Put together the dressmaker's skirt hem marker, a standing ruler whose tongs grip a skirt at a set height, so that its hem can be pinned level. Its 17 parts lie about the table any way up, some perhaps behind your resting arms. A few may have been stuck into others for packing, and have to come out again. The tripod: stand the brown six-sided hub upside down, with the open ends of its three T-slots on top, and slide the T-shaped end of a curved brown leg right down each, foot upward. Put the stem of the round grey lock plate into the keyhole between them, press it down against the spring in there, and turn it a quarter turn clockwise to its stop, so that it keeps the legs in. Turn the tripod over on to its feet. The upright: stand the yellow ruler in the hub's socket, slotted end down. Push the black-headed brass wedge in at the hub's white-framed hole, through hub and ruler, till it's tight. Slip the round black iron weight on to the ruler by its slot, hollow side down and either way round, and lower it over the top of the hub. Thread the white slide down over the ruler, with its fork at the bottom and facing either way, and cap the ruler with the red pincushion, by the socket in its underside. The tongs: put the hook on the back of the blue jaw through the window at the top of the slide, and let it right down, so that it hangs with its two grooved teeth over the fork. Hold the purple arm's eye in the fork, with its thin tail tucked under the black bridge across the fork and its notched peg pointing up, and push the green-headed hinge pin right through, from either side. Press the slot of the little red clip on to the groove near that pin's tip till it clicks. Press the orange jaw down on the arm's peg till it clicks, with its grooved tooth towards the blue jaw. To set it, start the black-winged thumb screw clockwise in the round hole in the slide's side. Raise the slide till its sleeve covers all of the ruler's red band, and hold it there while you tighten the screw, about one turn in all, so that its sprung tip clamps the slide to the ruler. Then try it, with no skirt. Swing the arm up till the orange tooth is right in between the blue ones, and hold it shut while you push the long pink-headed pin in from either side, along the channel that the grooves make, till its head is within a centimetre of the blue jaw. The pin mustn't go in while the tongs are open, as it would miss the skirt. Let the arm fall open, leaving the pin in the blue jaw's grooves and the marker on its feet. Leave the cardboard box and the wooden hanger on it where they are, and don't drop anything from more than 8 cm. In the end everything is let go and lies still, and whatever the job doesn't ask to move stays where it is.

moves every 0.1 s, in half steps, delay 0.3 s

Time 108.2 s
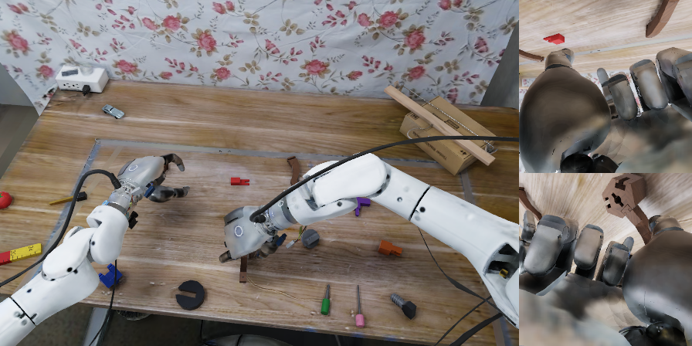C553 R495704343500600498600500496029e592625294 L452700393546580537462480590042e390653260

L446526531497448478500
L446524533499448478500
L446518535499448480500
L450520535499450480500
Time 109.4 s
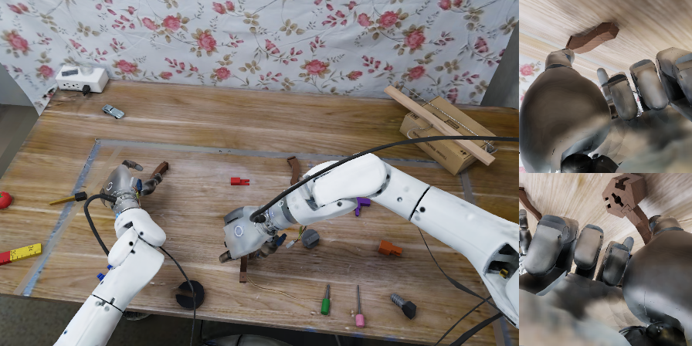C553 R495704343500600498600500496029e592625294 L430711404530572563410499544042e420667264

hold
hold
hold
hold
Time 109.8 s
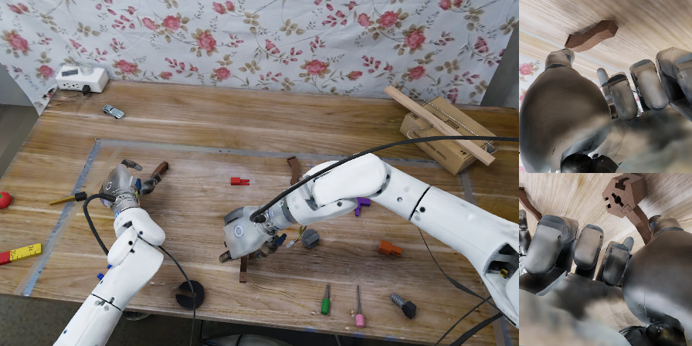C553 R495704343500600498600500496029e592625294 L430710404530572563410499543042e421667264

L502522502502502500494
L504542502502502500494
L504550502
L508538507
L511524517500502500495
L513518519500502500494
L509512513500500500491
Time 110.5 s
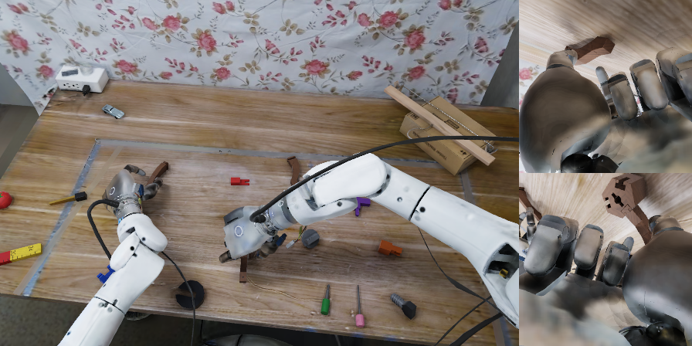C553 R495704343500600498600500496029e592625294 L430717405530571563410499544035e422667264

L509502511500500498494
L508500505500502498478
L506502502500502500480
L504504500500500500492
